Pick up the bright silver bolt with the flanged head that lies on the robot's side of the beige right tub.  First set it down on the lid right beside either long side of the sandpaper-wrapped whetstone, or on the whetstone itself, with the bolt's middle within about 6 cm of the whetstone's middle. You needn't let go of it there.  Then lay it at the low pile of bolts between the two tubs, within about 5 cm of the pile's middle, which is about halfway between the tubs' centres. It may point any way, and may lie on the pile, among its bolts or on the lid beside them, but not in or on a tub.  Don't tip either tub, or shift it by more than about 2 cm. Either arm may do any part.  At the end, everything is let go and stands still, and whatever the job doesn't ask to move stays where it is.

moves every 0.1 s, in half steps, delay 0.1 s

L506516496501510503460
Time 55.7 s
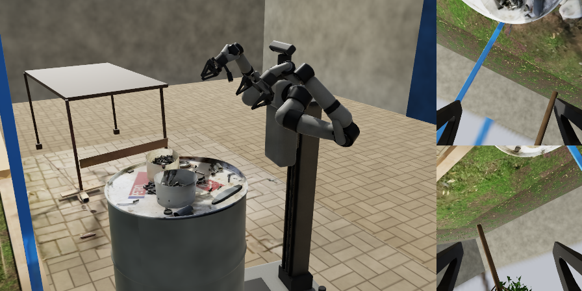C521 R485608759426563476500465407089e556635825 L528606640426562474560543432089e626638638

L512530491502520507460
L511546483507522509460
L511548483510522512466e506560536
L504554484512522513482e498560533
L495552490510522514494
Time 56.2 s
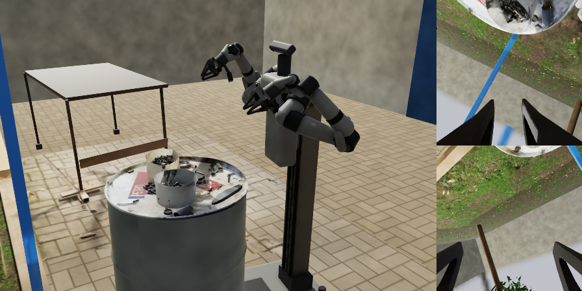C521 R485608759426563476500465407089e556635825 L529616638419558490544547423023e628645643

L483554494511522510500
L474556497512520507500
L465550502511518504500
L462546505511516504500
L456542510509516503500
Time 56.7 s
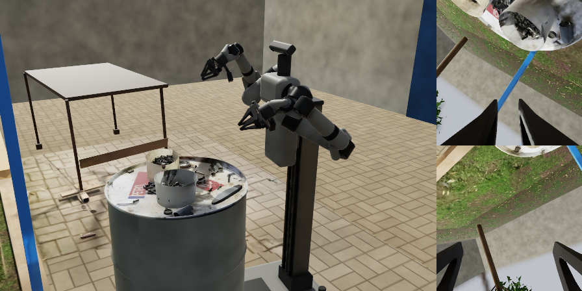C521 R485608759426563476500465407089e556635825 L523631637417554510527556422020e625654645

L454540511509516503500
L452536515508516503500
L453536517506514500500
L454534522504516499500
L453534523502518501500
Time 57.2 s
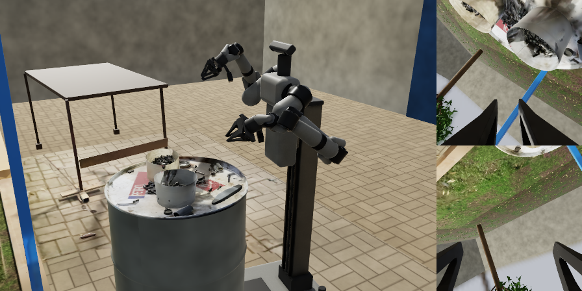C521 R485608759426563476500465407089e556635825 L510645641420554527516561423020e616657641

L454532526500518500500
L456530527500518500500
L460530528498518499500
L459530530496518499500
L462526533496516499500
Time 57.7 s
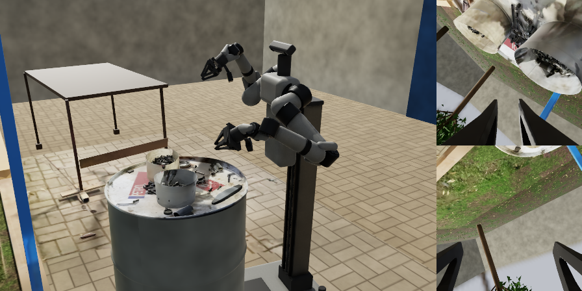C521 R485608759426563476500465407089e556635825 L500654648427557537505559419020e607657637

L464524534496516501500e468492484
L467524537494516500500e469490485
L469526540492514497500
L469520538491512497500
L471516538491512497500
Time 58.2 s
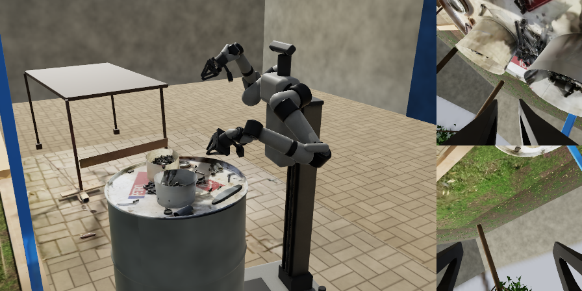C521 R485608759426563476500465407089e556635825 L492663657434562543496553416020e599656633

L476518538487512495500
L478520537485512495500
L478520537486510493500
L478522537486510493500
L479524539483512494500
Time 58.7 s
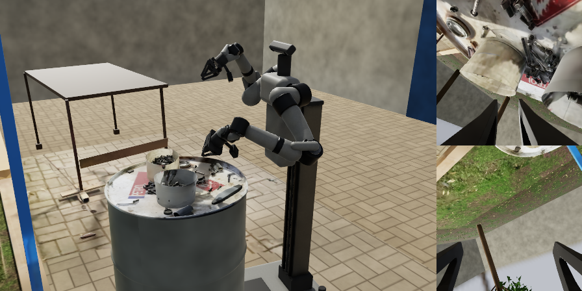C521 R485608759426563476500465407089e556635825 L488670668444571542488544411020e590652630

L482526544483512494500
L483528551484514492500
L483530551482514491500e444480501
L482532551480518491500e439476503
L480532550477520492500
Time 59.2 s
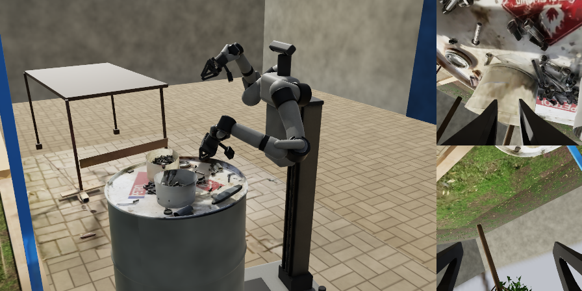C521 R485608759426563476500465407089e556635825 L485679681457582537479531407020e577649631

L482532549477522492500
L486532555478524490500
L485532552476526489500e423468523
L485530552476526491500e422462527
L488510532488516498500
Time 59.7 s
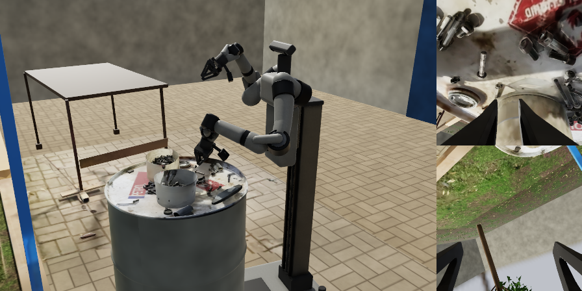C521 R485608759426563476500465407089e556635825 L483691692473593525463514408020e561644636

L489510530491512497500
L495522532486514493500e454468522
L495522538485516495500e449460524
L488502528492510499500
L485502518494506500500
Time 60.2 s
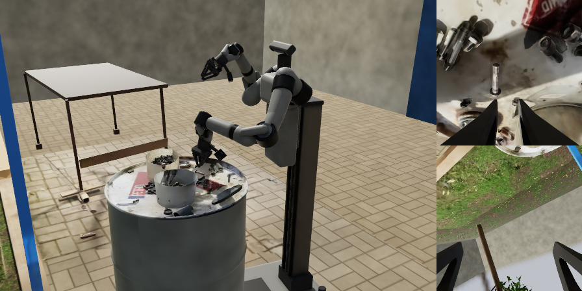C521 R485608759426563476500465407089e556635825 L482695699480597516451504413020e549637641

L492510521492506497500
L500514523493508495500e471468515
L498510518494506498500e472460511
L488500515496506501500
L488502515494506498500
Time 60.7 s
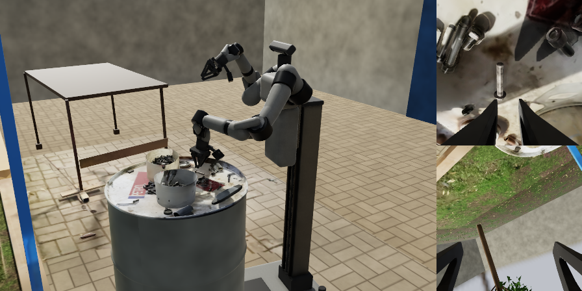C521 R485608759426563476500465407089e556635825 L481698702483598511448500415020e543632644

L497508520495506496500
L502506518497504497500e483470513
L502502511e488470504
L494494504
L494496504
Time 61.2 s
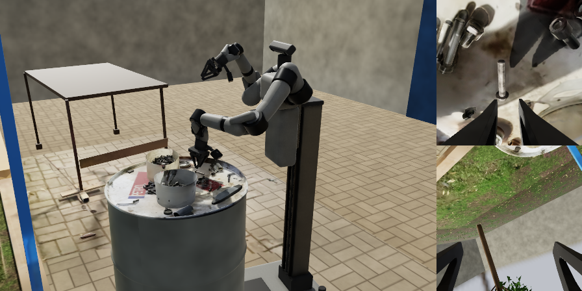C521 R485608759426563476500465407089e556635825 L481700704485599507445498417020e540628647

L498498506
L498498506
L498498506
L499498504
hold
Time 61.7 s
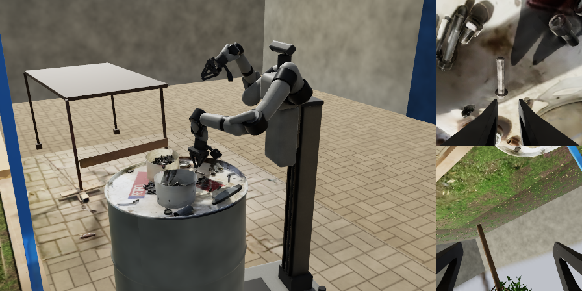C521 R485608759426563476500465407089e556635825 L480699704485599508445499416020e540628647

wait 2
L504504501
L506510500500502500500
L507510498
L511512498e502486494
L513512498e502482494
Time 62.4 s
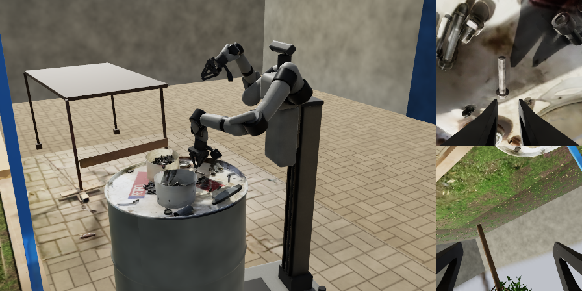C521 R485608759426563476500465407089e556635825 L481700705485598510445500416020e540628647

L509508493
L505508487
L508512490497502501500
L509512493
L514514497e504490495
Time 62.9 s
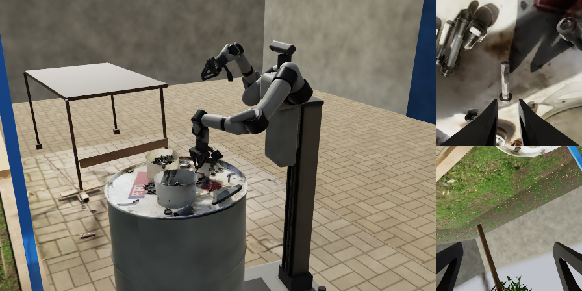C521 R485608759426563476500465407089e556635825 L482701705485598509444499417020e540626646

L514516497e504490495
L510510491
L502510490
L501516492
L502518494
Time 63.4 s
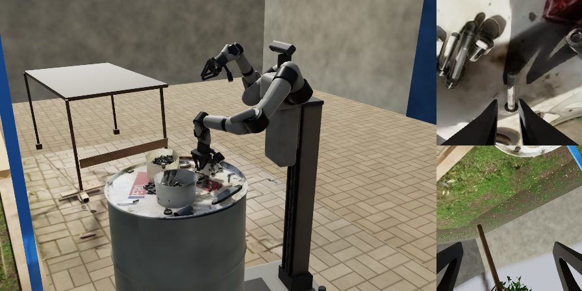C521 R485608759426563476500465407089e556635825 L483704705485598509444499417020e541626646

L504522495
L505522498
L505522498
L506520500
L506520500
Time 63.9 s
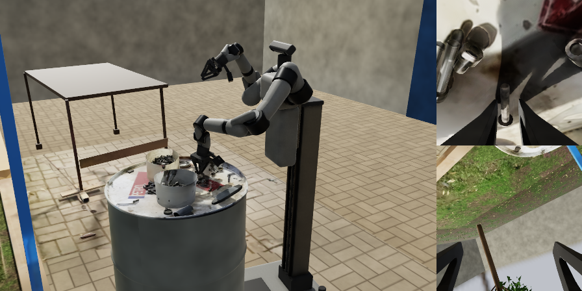C521 R485608759426563476500465407089e556635825 L483707704485598509444499417020e541628646

L506522500
L500500500
hold
L503500499
hold
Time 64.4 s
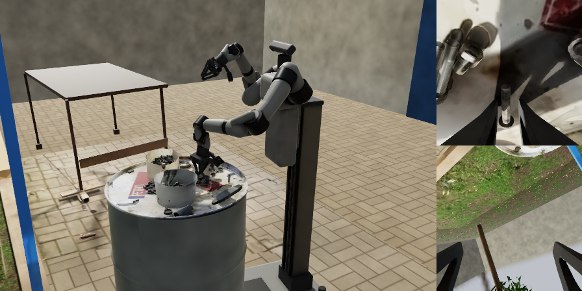C521 R485608759426563476500465407089e556635825 L483708704485598510444500417020e541628646

L501504496
L501504496
L503502497499502502481
L501502498499502502481
L500500500500500500494
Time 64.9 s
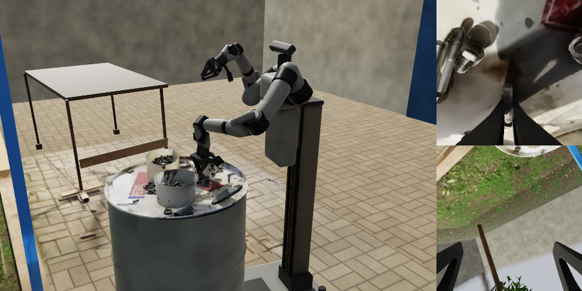C521 R485608759426563476500465407089e556635825 L483707704485598509443499418007e541628646

L501502498500500500494
L503502497500500500494
L503474497
L504446495
L510434474499494502494
L513434454497488501494
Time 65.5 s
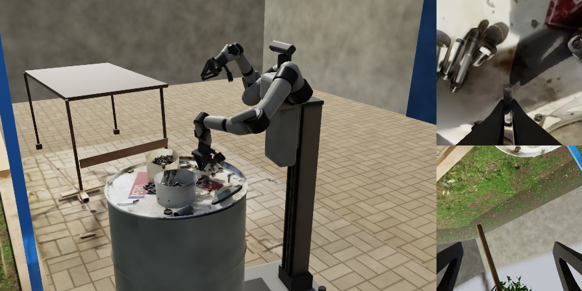C521 R485608759426563476500465407089e556635825 L485702705486598511444501417007e542625644

L515464448496474499494
L508484460497464501494
L518496462498462499494
L527498455498464499494
L525496443498462499494
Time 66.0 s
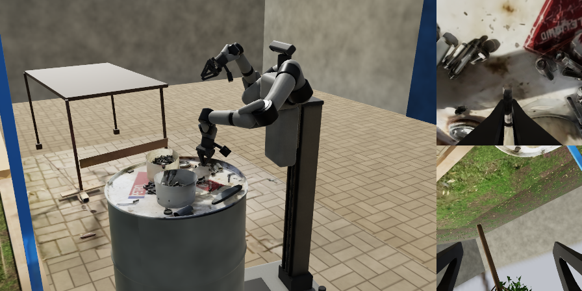C521 R485608759426563476500465407089e556635825 L489695696484598507467501406007e549615636

L526498441498462499494e553492464
L528500440498462499494e555496465
L532502446501460498494
L531502445499460497494
L531502445499462497494
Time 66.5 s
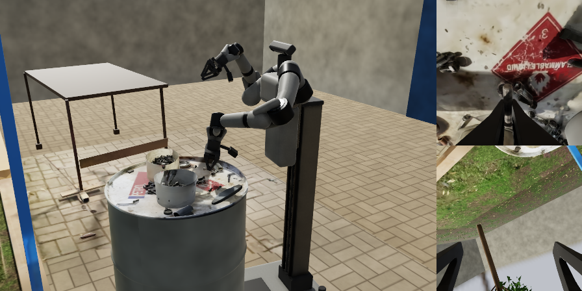C521 R485608759426563476500465407089e556635825 L495694683483598501501501400007e562612628

L532502446499462497494
L535502445499462497494
L535502445499462496494e555490484
L535502445499462496494e554492486
L532502446499462497494
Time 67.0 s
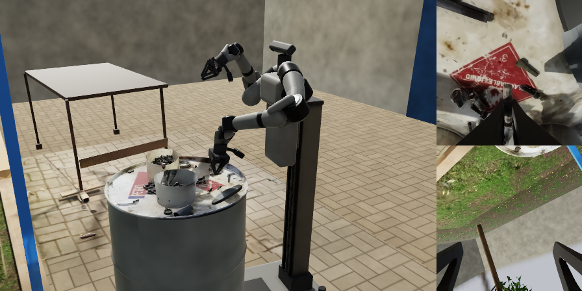C521 R485608759426563476500465407089e556635825 L502694670485599496534501406007e575607624

L532500446499462497494
L532500446499462497494
L536502449499462496494
L530504458501462496494
L524502464501462498494
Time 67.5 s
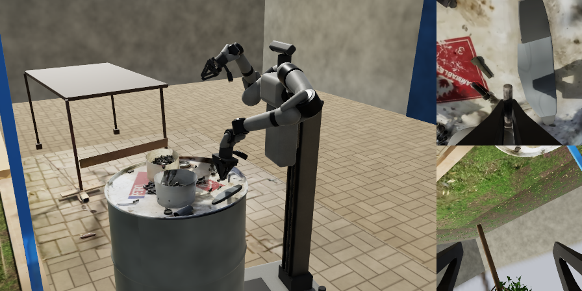C521 R485608759426563476500465407089e556635825 L509694655489599491566501425007e586603623

L524514468501470498494
L525522471499478497494
L521522478501484498494
L511522487502492501494
L503522491
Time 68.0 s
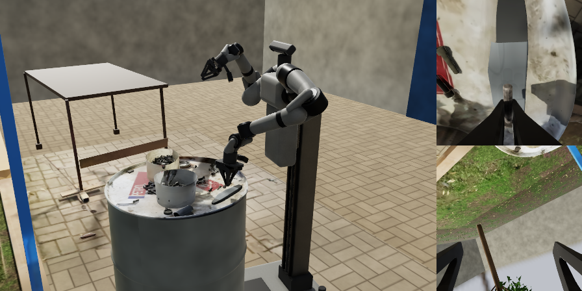C521 R485608759426563476500465407089e556635825 L514698650492599490578500438007e589602622

L505522493
L501518496
L501516498
L499510502
L499510502
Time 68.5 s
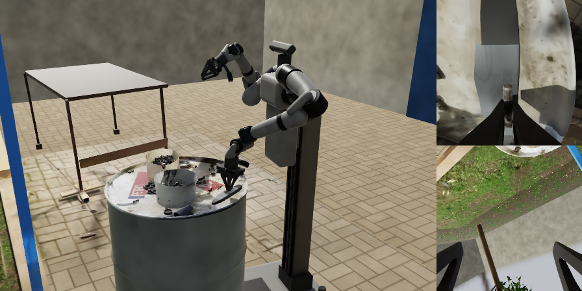C521 R485608759426563476500465407089e556635825 L515702648492599489580500439007e589603622

L497514503
L499514502
L499508504
L499504504
L499504504
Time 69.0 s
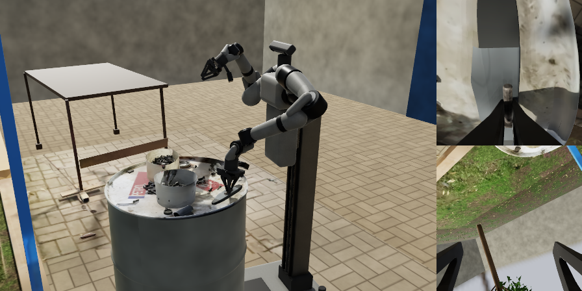C521 R485608759426563476500465407089e556635825 L515704647492599489580500439007e589604622

L499504504
L499504504
L499504504
L499504504
L499504504
L495476507
L492450510
L474440518502496507494
L460448517501490515494
L453470523503484522494
L450484533504482529494
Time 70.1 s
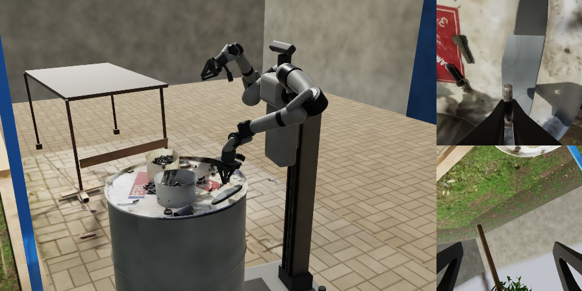C521 R485608759426563476500465407089e556635825 L510695651486598490582506444007e589602622

L443492541505480532494
L445500552509482529494
L463498538506490517494
L462498535506490519494
L445496540506484525494
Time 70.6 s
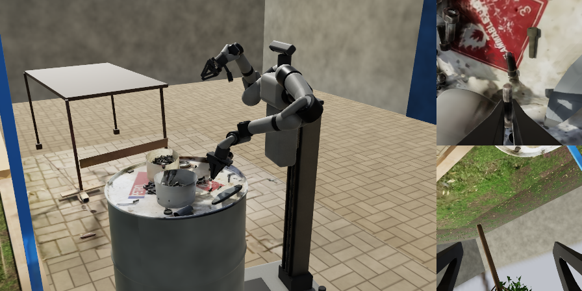C521 R485608759426563476500465407089e556635825 L497693658465593490587528458007e585609622

L463500538506490517494
L462500539506490517494
L447498534506482525494e458546515
L459498536506490519494e464532512
L464498534504490518494
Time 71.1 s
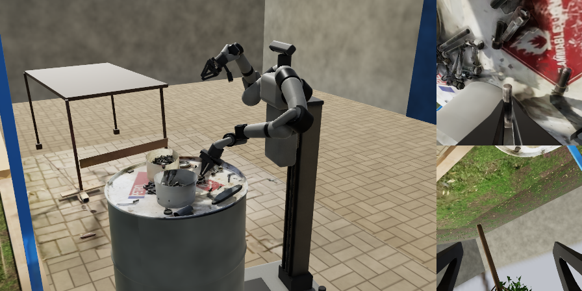C521 R485608759426563476500465407089e556635825 L486693666450586488584545472007e577619624

L449494522503482527494
L435502525506486525494
L431510526506492517494
L435502510503492514494
L437504503502494511494
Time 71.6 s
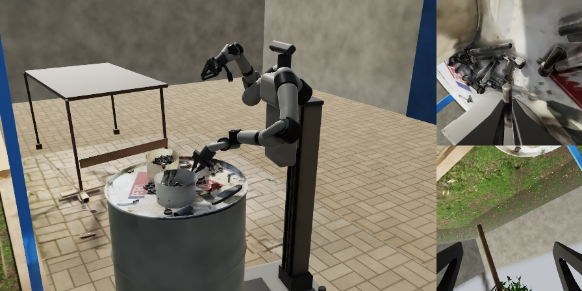C521 R485608759426563476500465407089e556635825 L471695670437576483578560483007e568632630

L441512498502494511494
L449518494501494509494
L461516503502498505494
L469504504
L478506501
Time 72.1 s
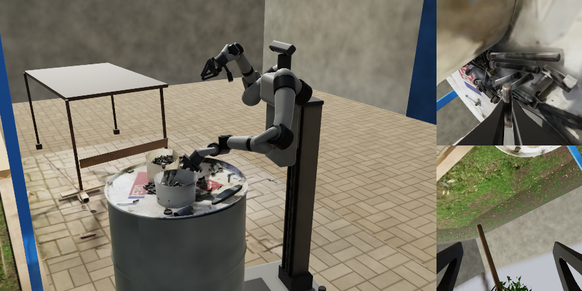C521 R485608759426563476500465407089e556635825 L461699669434573481575565487007e563639634

L487514502e501522509
L492518504e503524510
L495516502
L493512502
L492504499
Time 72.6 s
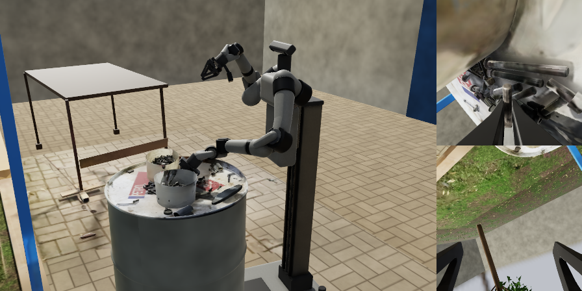C521 R485608759426563476500465407089e556635825 L458703669434573482575565487007e562642636

L493502502
L497508503
L497510501
L500510500
L502508501
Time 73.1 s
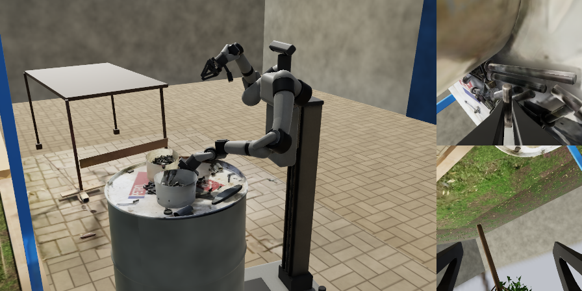C521 R485608759426563476500465407089e556635825 L457704669433572481574566487007e562643637

L502504501
L502504501
L502504501
L502504501
L502504501
L502504501
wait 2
L501500498500500500514
L501496498500500500514
L510486502500500500512
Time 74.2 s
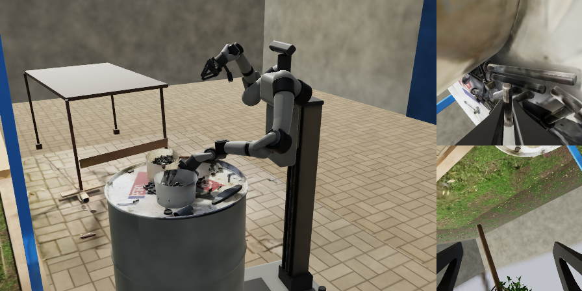C521 R485608759426563476500465407089e556635825 L457703669432571482573567487012e562643637

L521478508
L540454512
L550432510
L556424510
L557428506
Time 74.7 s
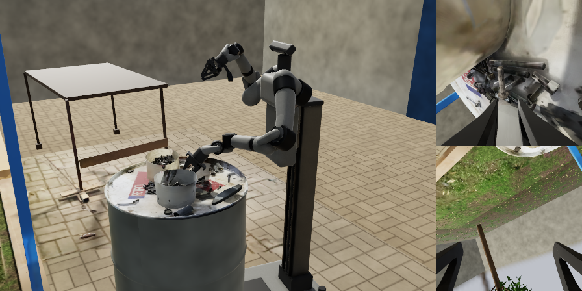C521 R485608759426563476500465407089e556635825 L466696673433572483574566487019e565638633

L561432507
L561430507
L533452502
L506478494
L497490490
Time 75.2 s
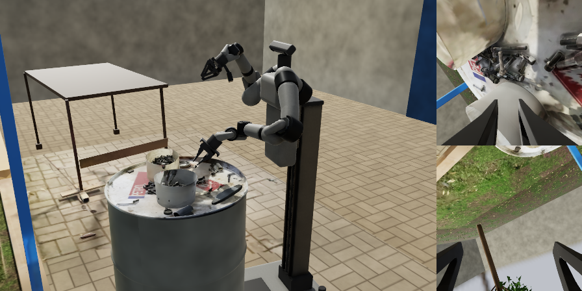C521 R485608759426563476500465407089e556635825 L479683677433572484574566486019e570629628

L496490492
L496490492
L496490492
L498492495
L497494497
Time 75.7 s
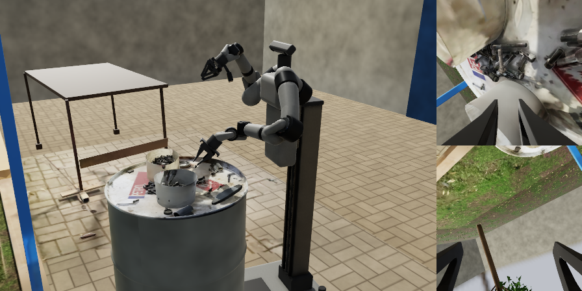C521 R485608759426563476500465407089e556635825 L479683676433572483574566487019e570628628

L498496499
hold
hold
hold
hold
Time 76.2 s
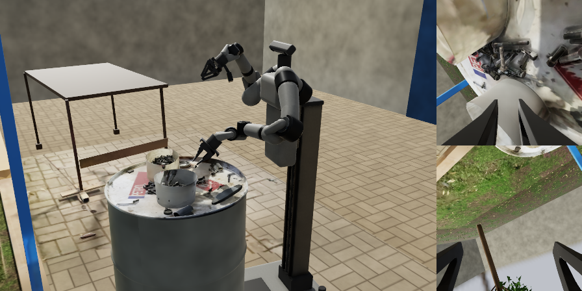C521 R485608759426563476500465407089e556635825 L479683676433572482574566487019e570628628

hold
hold
hold
hold
hold
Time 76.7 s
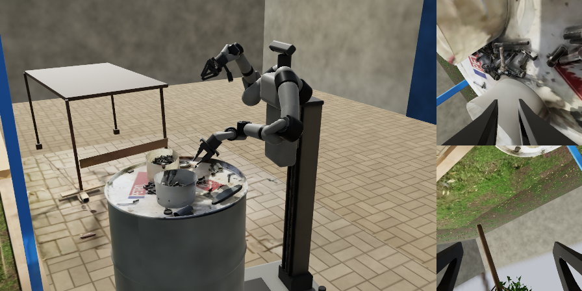C521 R485608759426563476500465407089e556635825 L479683676433572482574566487019e570628628

hold
hold
hold
hold
hold
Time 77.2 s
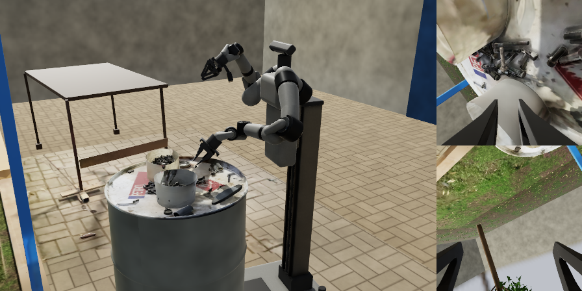C521 R485608759426563476500465407089e556635825 L479683676433572482574566487019e570628628

done
